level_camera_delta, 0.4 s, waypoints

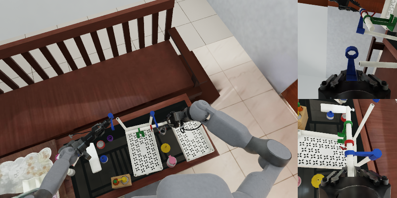R 72 1185 424, -54 84 8, -25 -25 93, 15. L -237 1162 438, 71 2 71, 9 99 -12, 23. Camera 1461, -1 90 44, 100 1 0

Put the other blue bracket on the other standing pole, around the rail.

R500499500500501499485 L510494506504500493477
